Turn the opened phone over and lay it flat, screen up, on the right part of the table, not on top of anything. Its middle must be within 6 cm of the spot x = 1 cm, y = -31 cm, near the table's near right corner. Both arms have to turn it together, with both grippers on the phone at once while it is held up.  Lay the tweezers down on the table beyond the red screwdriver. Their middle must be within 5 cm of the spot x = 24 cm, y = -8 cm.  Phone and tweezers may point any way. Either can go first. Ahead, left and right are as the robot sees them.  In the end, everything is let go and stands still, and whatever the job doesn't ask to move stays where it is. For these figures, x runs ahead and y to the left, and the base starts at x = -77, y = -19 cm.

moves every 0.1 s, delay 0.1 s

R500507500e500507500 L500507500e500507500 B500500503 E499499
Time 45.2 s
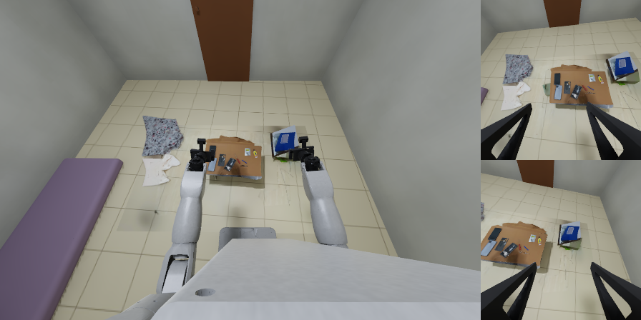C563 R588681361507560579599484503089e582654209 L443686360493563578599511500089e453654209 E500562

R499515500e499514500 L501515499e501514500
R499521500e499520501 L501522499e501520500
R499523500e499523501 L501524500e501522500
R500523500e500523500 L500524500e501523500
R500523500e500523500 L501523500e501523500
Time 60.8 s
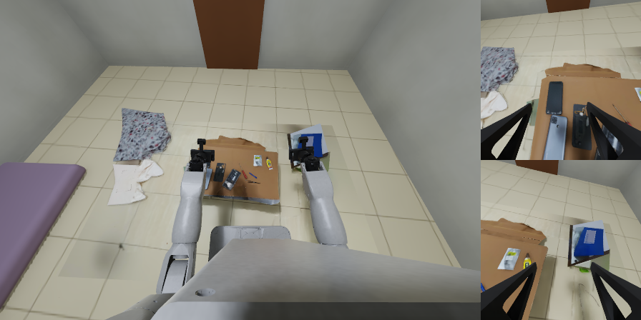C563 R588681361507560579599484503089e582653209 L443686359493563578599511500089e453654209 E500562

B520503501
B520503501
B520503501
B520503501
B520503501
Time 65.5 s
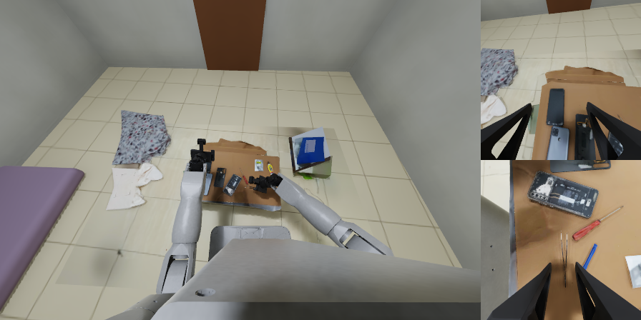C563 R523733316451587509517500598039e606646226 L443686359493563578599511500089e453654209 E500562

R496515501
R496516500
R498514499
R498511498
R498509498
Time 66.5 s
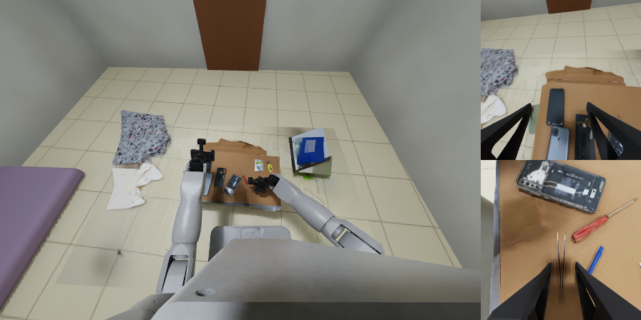C563 R523741317451587508516500599039e602647229 L443686359493563578599511500089e453654209 E500562

R498503498
R498502498
R498502498
R499502498
R499502499
R500502499
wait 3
R500502499
hold
R500502500
R500502500
hold
R500501500500500500467
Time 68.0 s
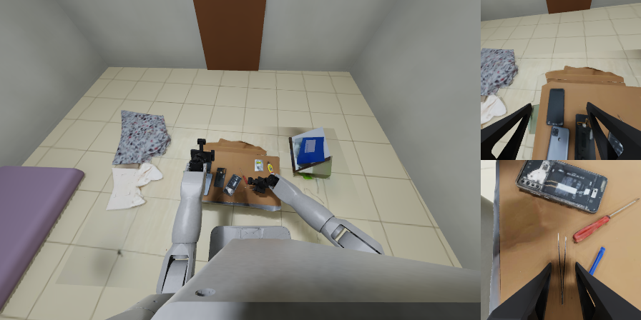C563 R522741316451587508516500599039e601647229 L443686359493563578599511500089e453654209 E500562

R500502500500500500467
R500502500500500500481
hold
hold
hold
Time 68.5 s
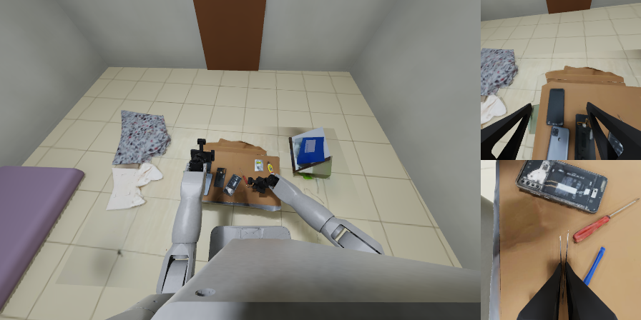C563 R522741316451587508516500599007e601647229 L443686359493563578599511500089e453654209 E500562

R499488502
R499473503
R487466524501505500500
R482470544500511500500
R470479560501516501500
R459484566502518502500
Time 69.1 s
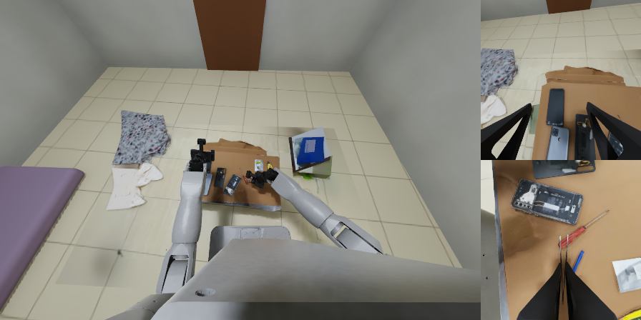C563 R517729330454588514529500596007e595647235 L443686359493563578599511500089e453654209 E500562

R454492565500519502500
R456499563499519501500
R458505566499519501500e425488546
R456509571500518501500e419476556
R462520559500512501500e426469558
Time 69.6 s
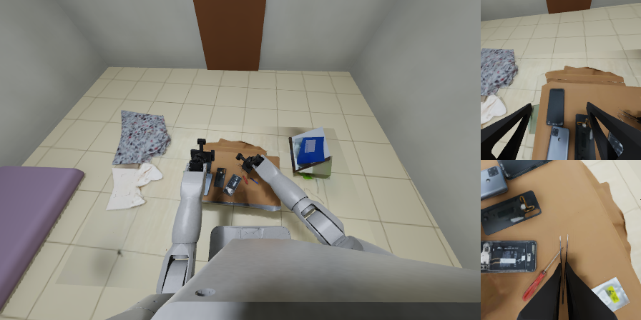C563 R502730357459587527554499584007e569644250 L443686359493563578599511500089e453654209 E500562

R467530546500507501500e430460561
R477529528499504501500e446465549
R487526516e459470538
R493517509e474479525
R497508505e487489513
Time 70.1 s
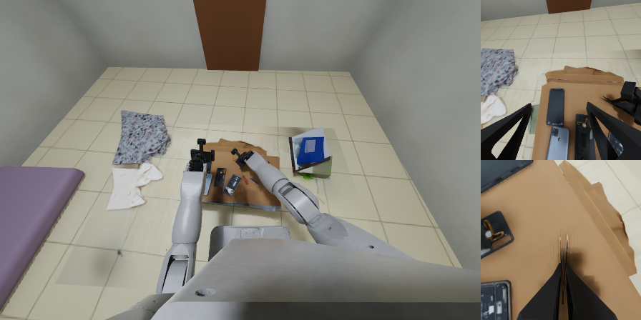C563 R494741367460587529559500581007e550634266 L443686359493563578599511500089e453654209 E500562

R498501504
R501501502
R501502500
R501502500
R501502500
R501502500
R501502500
R500502500
hold
hold
R501502500
R501502500
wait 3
R500501500500500500540
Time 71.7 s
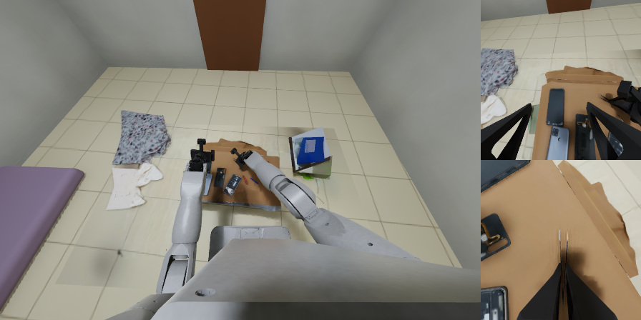C563 R493741368460587529559500581007e548632269 L443686359493563578599511500089e453654209 E500562

R500501500500500500540
R500501500500500500540
R500500501500500500540
R502489500500500500538
R503478499500500500522
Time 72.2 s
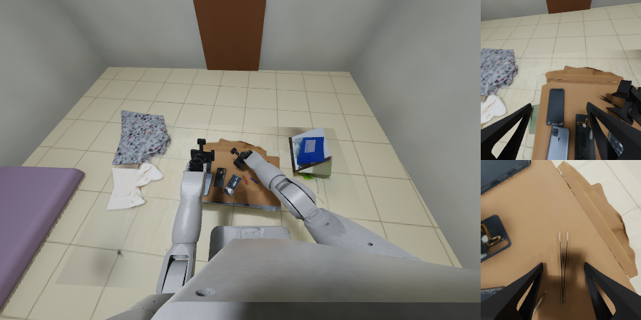C563 R493738369460587530560500580082e551634267 L443686359493563578599511500089e453654209 E500562

R512464492499502504507
R522458484496504506500
R535454475491509514500e562529459
R543451471488512520500e562526454
R552455468487514523500e555524450
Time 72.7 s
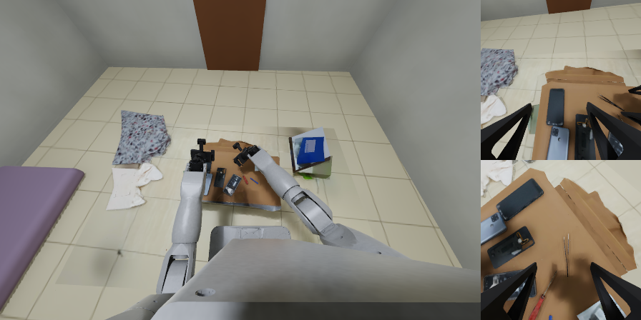C563 R498716364448582526565518574088e568643253 L443686359493563578599511500089e453654208 E500562

R555464465486515524500e544521446
R549474461485514524500e531518446 L508508491498502500500
R543480460485514524500e522515448 L517515482497504500500
R540484463485514523500 L530526468493509500500
R537486464486512523500 L537534458490512500500
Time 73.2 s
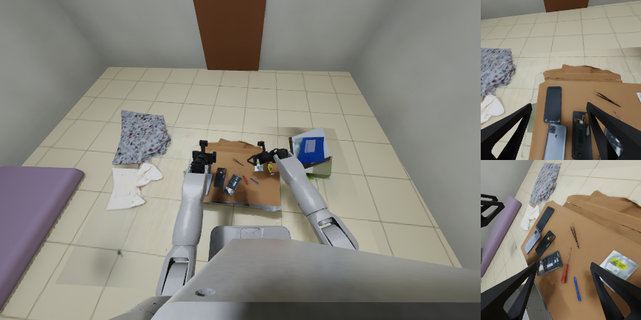C563 R520701352426563525565557550088e583650234 L448689356497565576599510496089e452653206 E500562

R537489467487512522500 L535537453488514501500
R536489467487513522500 L534536453487515501500
R537490467486513522500 L534536454487516501500
R541489464486512523500e554492459 L534535455488516501500
R556489462485514524500e555489453 L532539456488515501500
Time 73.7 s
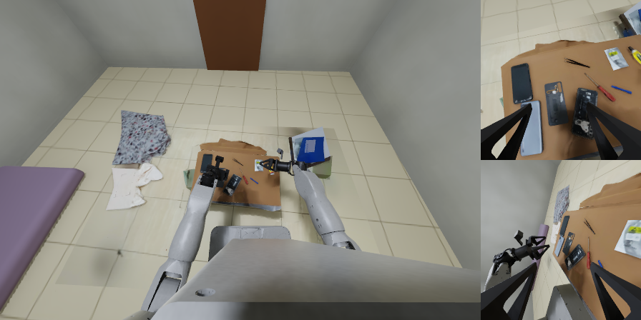C563 R535691338412535531543587523088e592651214 L470706333516579559595505468089e445652195 E500562

R563489459483516525500e552486447 L530543458489514501500
R565490455483515524500e548483444 L519546471492509501500
R563490452484514524500e545479443 L509547482495505501500
R554493458488511518500e538480453 L501536493
R544498466491508512500e532481463 L500523500
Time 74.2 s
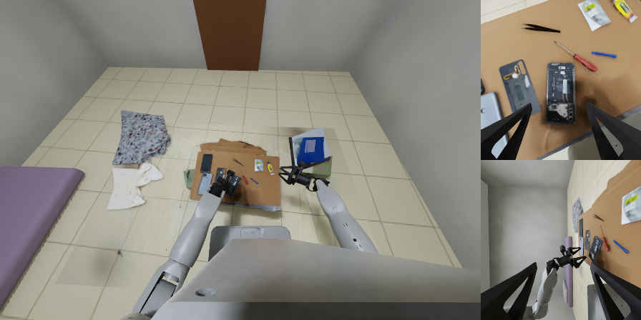C563 R559683323412509546508600495088e611645196 L482727317525587543587499451089e440651193 E500562

R522503481495503504500 L501509503
R505503494 L502502503
R499497501 L501500502
R499498501
hold
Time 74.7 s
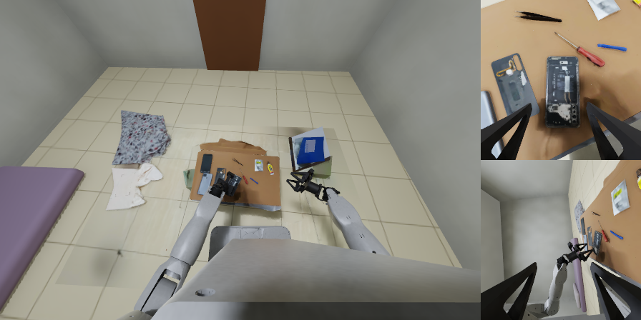C563 R568684315413507549501599488088e618640188 L481731317524587543587500451089e441651194 E500562

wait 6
L504505503
R500502501 L507508506
L510511508500501500500
L510514506
L506516504
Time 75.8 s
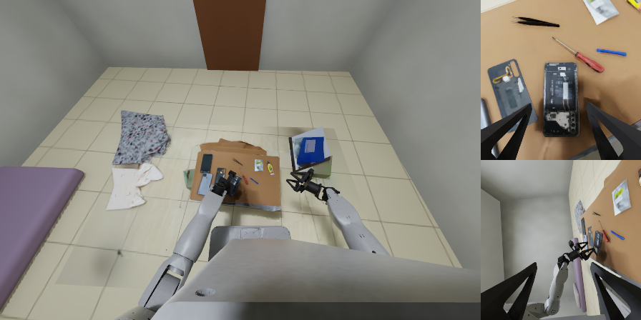C563 R568683316413506549501599489088e618640188 L485733321525586543587500450089e443652197 E500562

L503518503500501500500
L501516500
L499514499
L499511499
L500509499
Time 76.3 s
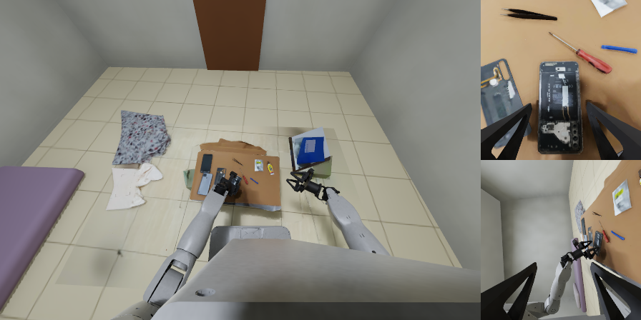C563 R568683316413506549501599489088e618640188 L485738321525586544586500449089e445652200 E500562

L501507499
L501506499
L501505499
L500504499
L500503499
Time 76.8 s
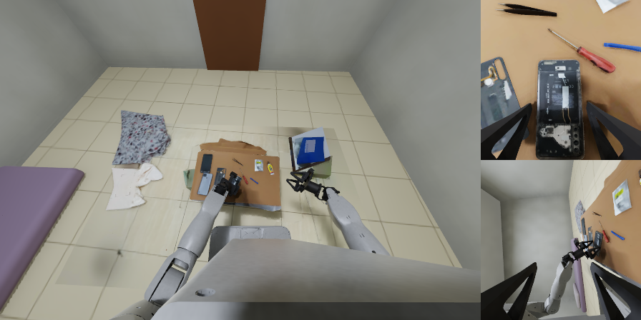C563 R568683316413506549501599489088e618640188 L485740321526586543586500449089e445652200 E500562

L500503499
L500503499
L500503499
L500503499
L500502499
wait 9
L500502500500500500460
L500502501500500500460
L500502500500500500460
L500501500500500500460
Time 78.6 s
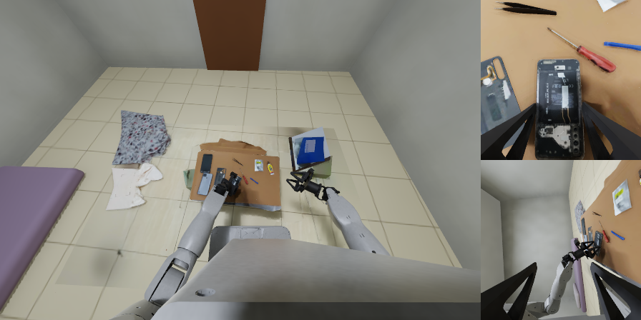C563 R568683316413506549501599489088e618640188 L485740321526586543586500449074e445652201 E500562

L500501500500500500460
L500502500500500500460
R492505497500501504500 L501493500
R483509494500501508500 L501482500
R473514491500501514500e497504505 L504463500500498498490
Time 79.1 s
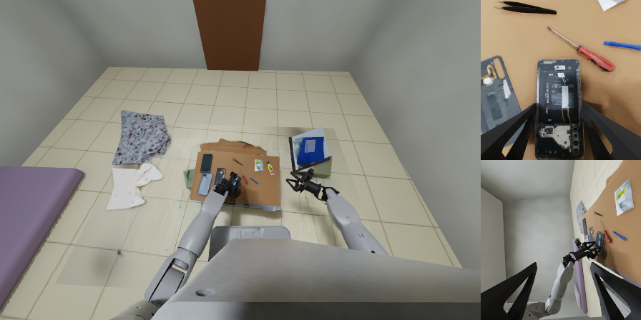C563 R566683316414503550497599489088e617641188 L486739321525587543586500449074e446652200 E500562

R468517490499502518500e497505509 L507449499499496495490
R472516492499502520500 L512444496497491489490
R479512497500504522500 L517445494495488485490
R471511497500503524500e480513519 L524450491494486483490
R462513493500501524500e480513522 L532455490493487482490
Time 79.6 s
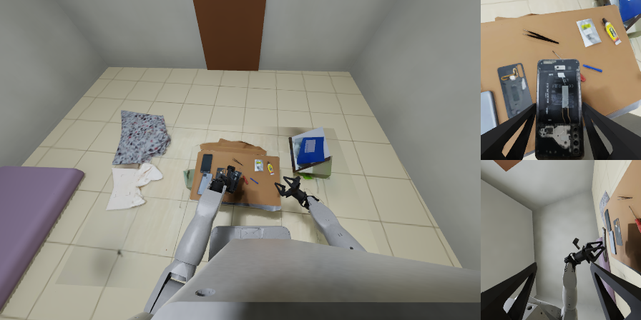C563 R550689310422468554456589490088e608646193 L490712319532585542592482465074e447652192 E500562

R467512497500502522500 L531459489493487482490e447494507
R473508504500504522500 L522456488491486482490e448495507
R460504504500502522500e466513526 L514448491490481481490e470497499
R448502503500501520500e465512528 L530438487489480477490e499500489
R460494511500501510500 L546436480488481474490e524502481
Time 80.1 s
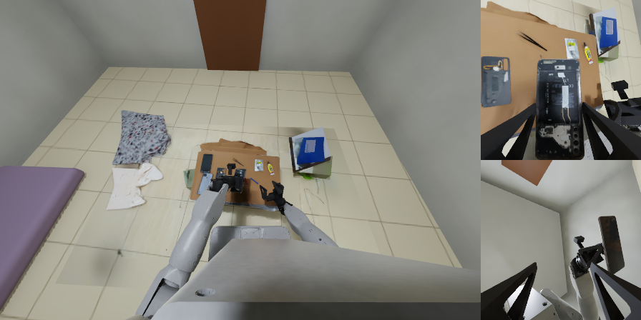C563 R530693307442441556425566491088e595651202 L498698317541581543591461486074e446651189 E500562

R475487518501502503500 L553436477489482474490e544502474
R488488514 L545449479491486480490e540502478
R495493510e512499513 L534463487495492486490e526501486
R497498504e514499511 L514484496499497494490
R502500502 L499496502
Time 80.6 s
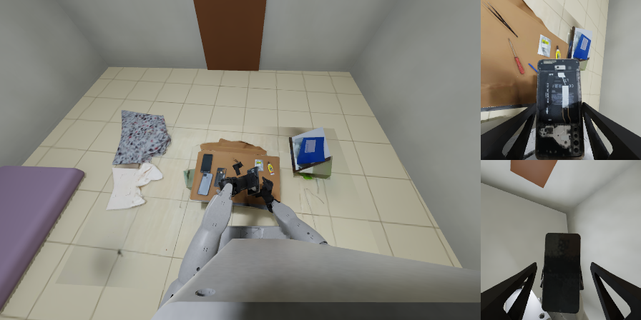C563 R521688312446439557422562493088e589652207 L517679309555573541578437507074e456651183 E500562

R508501504 L495501502
R504502501
R502502500
R502502500
R502503500
R502502500
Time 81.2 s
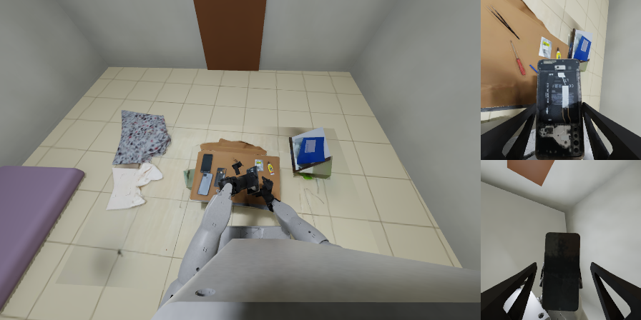C563 R522687313445439557423563493088e591652209 L516678309554573542578438507074e456651183 E500562

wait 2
R500502500
R500503499
R499502500
R497497504
R494493509
R491489512
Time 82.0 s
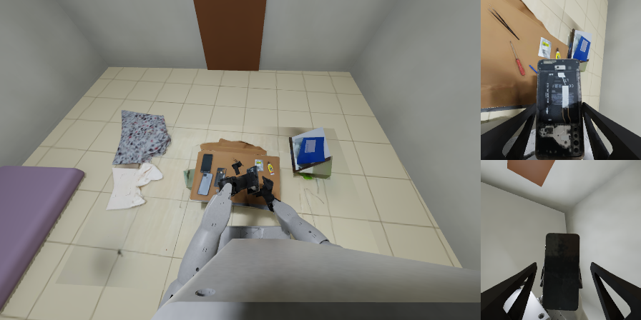C563 R522687314445440557423564493088e592652209 L516678310554573543578438507074e456651183 E500562

R490486514500500501500e508500514
R489487513e510499517
R490490511
R500493511
R498496506
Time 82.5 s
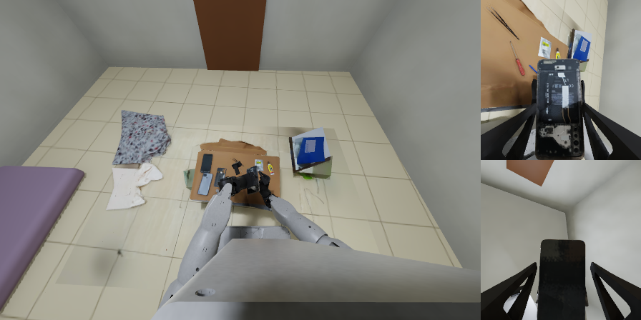C563 R517681320445439557422562493088e593651214 L516678310554573543578438507074e456651183 E500562

R498499502e507499507
Re507500507
hold
R502500503
R501500502
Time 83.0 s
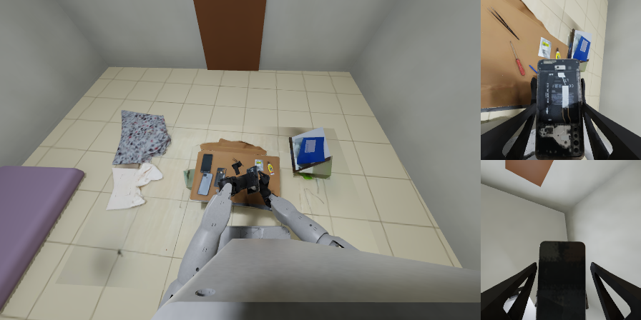C563 R516681320445440557423563492088e595651215 L516678310554573543578438507074e456651183 E500562

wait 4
R499502500
R499502500
hold
hold
hold
R500502500500500500460
R500502500500500500460
R500501500500500500460
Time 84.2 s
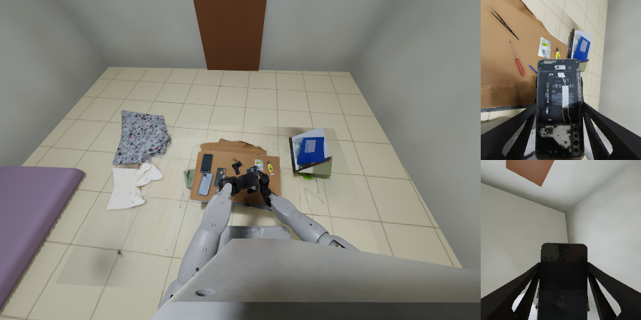C563 R516680320445439557423563492074e595651215 L516678310554572543578438507074e456651183 E500562

R500501500500500500460
R500502500500500500460
R500502500500499494490 L500502500500499494490
R501501500500499488490 L500502500500498488490
R502501499500498482490 L500502499500498482490e467498499
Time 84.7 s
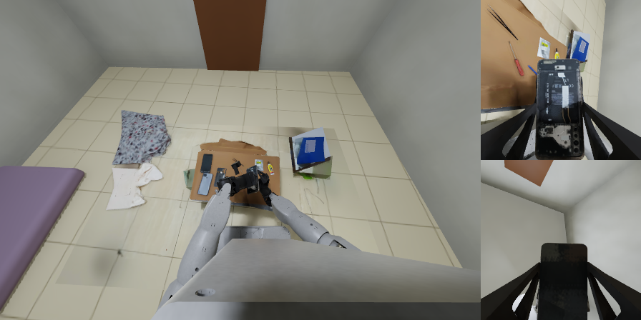C563 R516680321442442557426567492074e597650215 L515678310557569544575434507074e454651183 E500562

R504502498500498480490 L501504498499498481490e460497501
R504503497500498477490 L500506497499499477490e460495500
R504503498500498475490 L499506497499499475490
R505501498500497473490 L499505498499498474490
R506502497500497471490 L501505497499497472490e482497499
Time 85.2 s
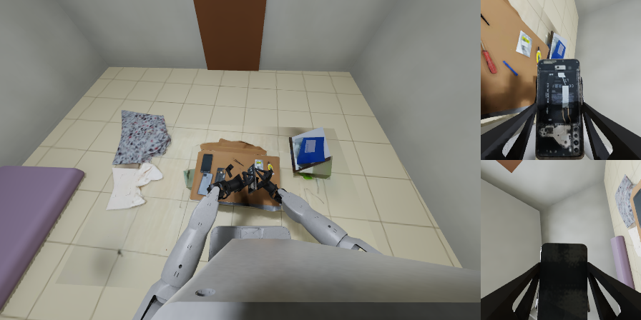C563 R515680322422469554458590490074e612645213 L514677311578542547543410509074e440649182 E500562

R506502497500497469490 L502505497499497470490e481498503
R504501497500497468490 L500505496499498469490
R505500500500497468490e523488499 L499505498499498469490
R505500500500497469490e518490502 L502505500499497469490e503505513
R505498502501498470490 L503504502500497470490e501506518
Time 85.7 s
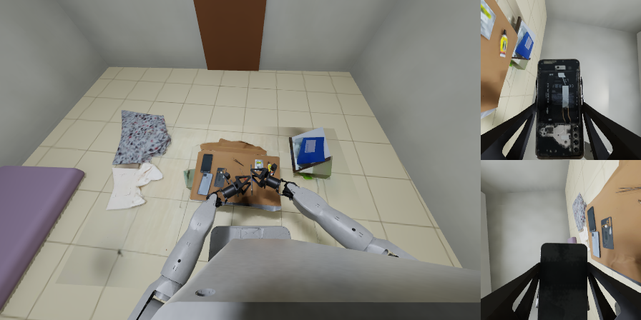C563 R515680320414518548513598488074e626638213 L514678309585495552487401511074e438648182 E500562

R503498501501497471490 L502503502500498471490
R501497502501496473490 L501501502500498473490
R503497505502497474490 L502502504500497474490e510508522
R504498504502498476490 L504502504499498476490e505507525
R501497503501498479490e493505514 L501501504500499479490
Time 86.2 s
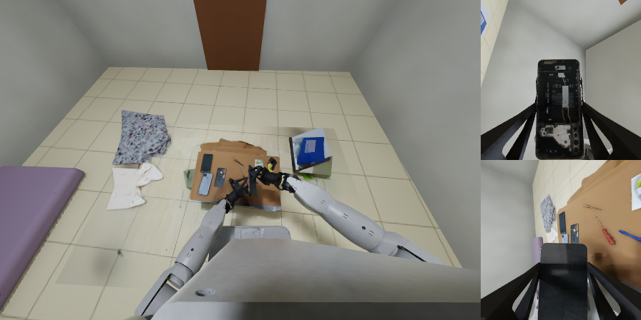C563 R517680320431558544560579490074e630634220 L515679309569455557440420508074e442651190 E500562

R499497503501498483490e490507512 L500499503501499483490
R500500504501498484490 L500501504500498484490e504504520
R502501503501499491490 L502502503500499491490e497503516
R504503503501500496490 L497498505501500497460
R506505503 L492496506501499499465
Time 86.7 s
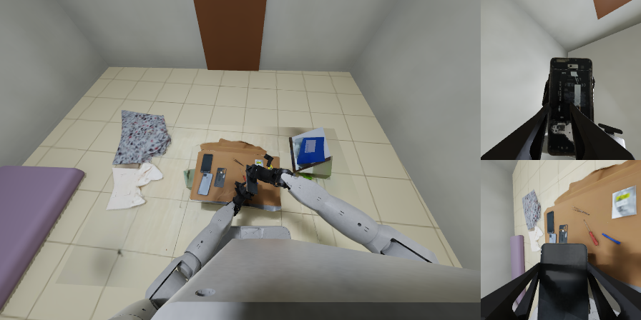C563 R514677320443570543576565494074e627636225 L518680308556440557424436508028e445652198 E500562

R509508502500501496490 L491496505501499497479
R512512502499501495490 L489494505501498496500
R514514502499502494490 L489493506501498496500
R515514503499502494490 L490494506501497496500
R515515502499502494490 L491495505501498497500
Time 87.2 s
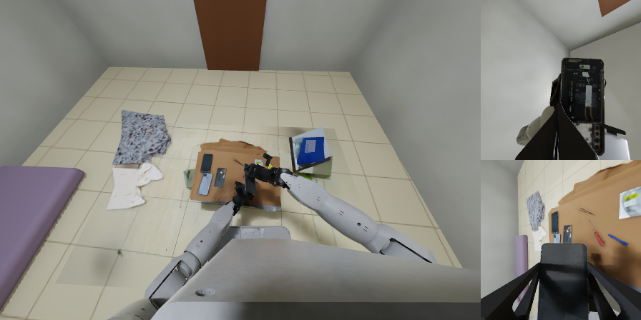C563 R512675320441568543574567495074e627636226 L518681308558441556425435509000e444652198 E500562

R516516502499502494490 L493497505
R517516502499502493490 L493497505
R517517502499502493490 L493497505
R517517502499502493490 L493497505
R517517502499502493490 L493497505
R517517502499502493490 L493497505
R517517502499502493490 L494497505
R517517502499502493490 L494497505
R517517502499502493490 L493497505
R517517502499502493490 L493497505
R500500500500500500490 L500500500500500500500 B500500500
hold
R503504500
R506508499 L503505499
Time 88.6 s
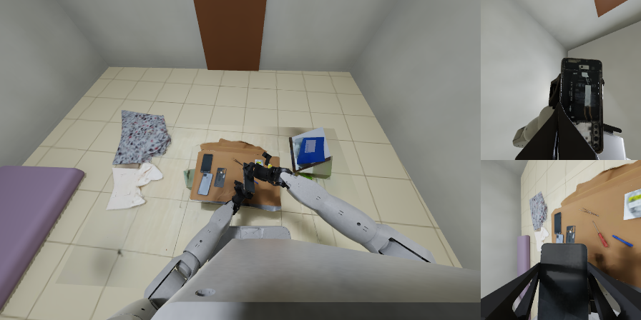C563 R511673321439566544572569496074e626636226 L517679308556439557423437508000e444652198 E500562

R506509498 L503505499
R505508498 L503505499
R504507499 L502504499
R503506499 L501503499
R503505499 L501502500
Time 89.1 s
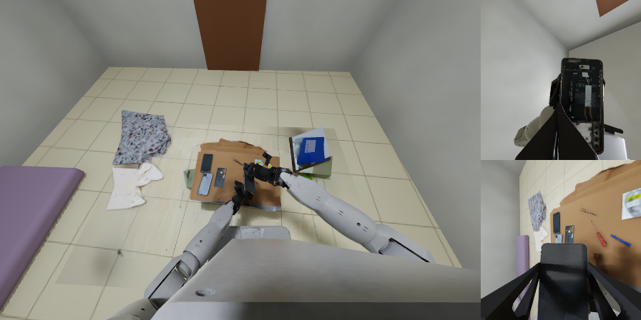C563 R511674320440567543573568495074e626636226 L518679308557440556424436509000e444652198 E500562

R503504500
R502503500
R502503500
R502503500
R501503500 L492508494500500500540
R501502500 L484515488500500500540
L473524481500498506540e469495497
R498497503 L465531477500497513540e458491493
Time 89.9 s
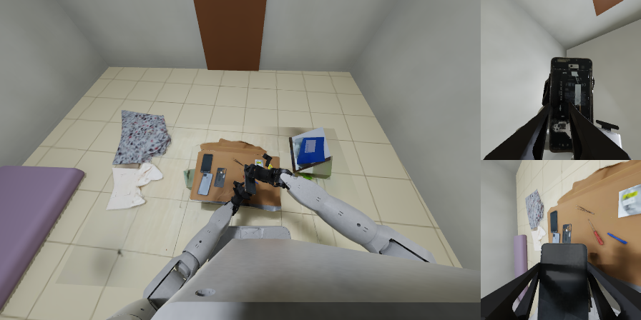C563 R515678320444571542577564493074e627636225 L511679307552437558421439503043e439651197 E500562

R498495503502499503490 L470531477500498524540
R504499502502498500490 L474524482500496527531
R521513502502497493490 L482516484500496527515
R534523502503496488490 L485515485500495527505
R541530503504494484490 L485514485500495526500
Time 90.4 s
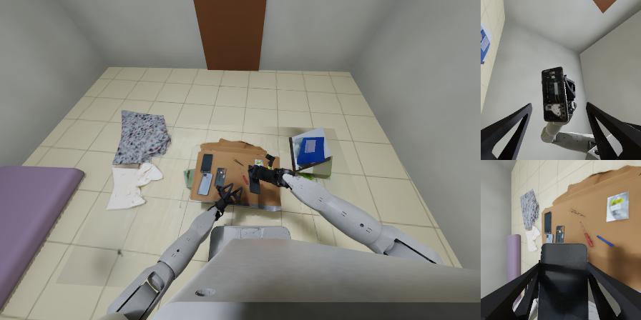C563 R522682320449574543582558498074e630633225 L495686303565460564452412493088e422644189 E500562

R541533505504493481490 L485514486499495526500
R537533506505493481490 L483514488499495527500
R533532507505494481490 L482511490500495527500
R528536504505494482490e498503502 L483510491500495527500
R525540504505493481490e493507501 L483509492499494527500e483484477
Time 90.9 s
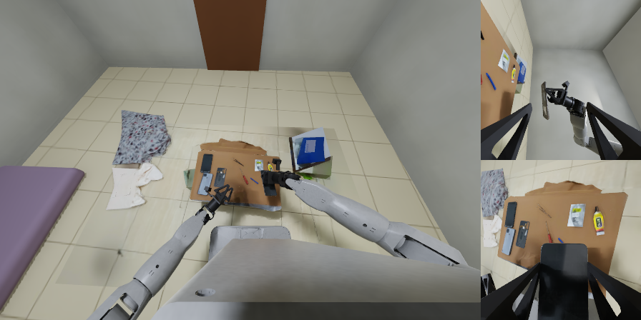C563 R544700322473585545596524513074e636629227 L484687302567486573494401487088e410636179 E500562

R519549502504493482490 L483507493499494526500e485484478
R512557499503493483490 L483505493499493525500
R504555500502496489490 L485505493499494525500
R498549505502498495490 L482504495499494524500
R494534507e478516501 L482503498499495520500
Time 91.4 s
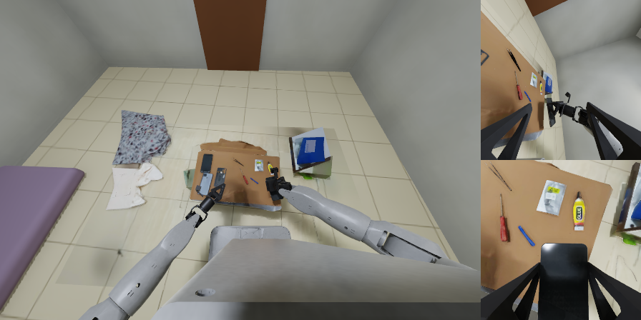C563 R554728321492587548597497522074e630633228 L474684303557511582537408487088e402628172 E500562

R492525505e481514500 L485502498499496517500
R491511502 L488503497499497515500
R491505499 L488502498499497513500
R492500500 L492506497498498509500e499498494
R494500500 L497510495498499505500e502501495
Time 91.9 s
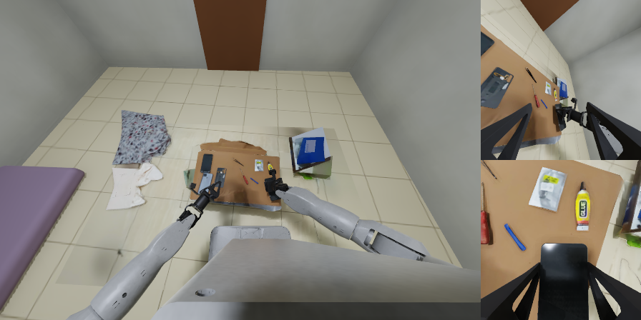C563 R553734323493587549597496522074e625636228 L468679305549519585554417488088e397624171 E500562

R493500500 L501513493497499503500
R493500501 L502514493497499502500
R494500500 L501513494497499502500
R496501500 L501512494497500502500
R498501500 L501509495
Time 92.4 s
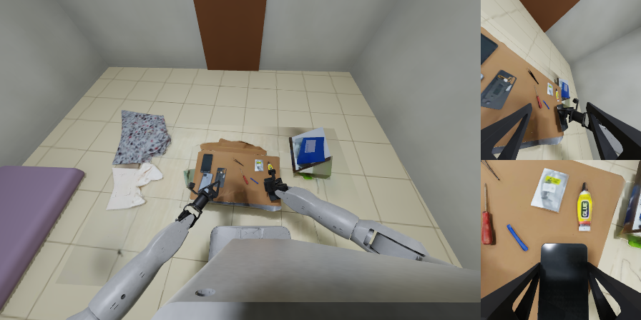C563 R552734323492587549597497522074e625636228 L467680305548521585556418489088e397623170 E500562

L500506497
L500504499
L500504499
L500503500
L500502500
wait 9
R498511500500500501490
R496520501500499502490
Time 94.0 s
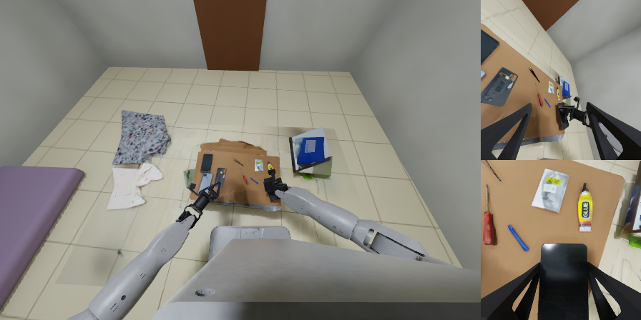C563 R552734323491587549597497522074e625637229 L467681304548522585556418489088e397623170 E500562

R496521500
R498516501 L500502500
R500509503
R500505504
R501503503
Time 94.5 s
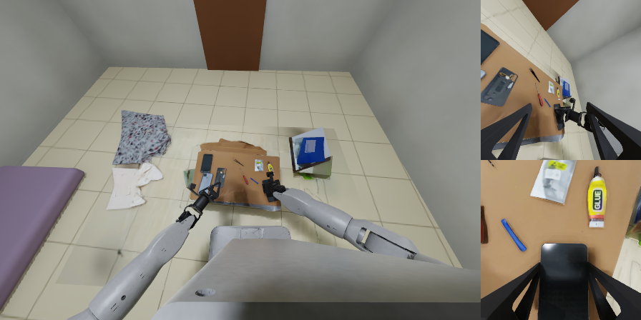C563 R550741322489587548597499523074e621638229 L467681304548522585556418489088e397623170 E500562

R502502502
R502502502
R501502502
R502502501
hold
hold
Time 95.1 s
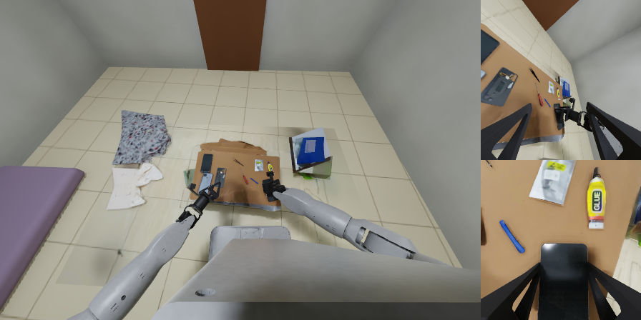C563 R550741323490587549597499523074e621638230 L467681304548522585556418490088e397623170 E500562

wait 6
R500501500500500500516
R500500501500500500516
R500489500500500500515
R501479498
R503462495
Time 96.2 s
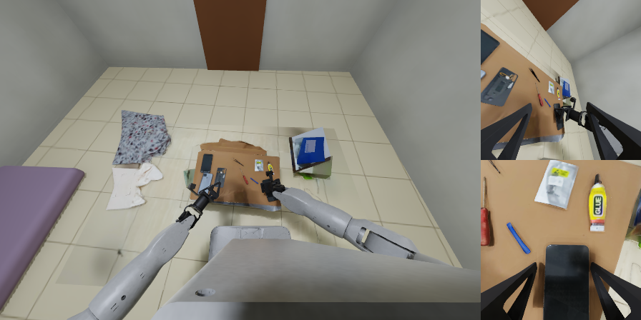C563 R548738324488586549597499524088e622638229 L467681304548522585556418490088e397623170 E500562

R507454492
R506461489
R505473487
R505490489e506500488
R503501492e500503490
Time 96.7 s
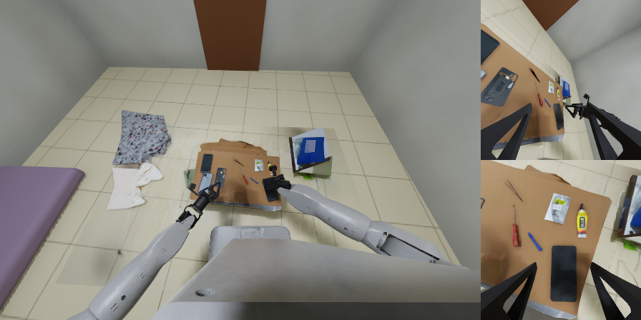C563 R550717323489586550597499523088e631633227 L467681304548522585556418490088e397623170 E500562

R502507493
R499507493
R499506495
R499506495
R500505496
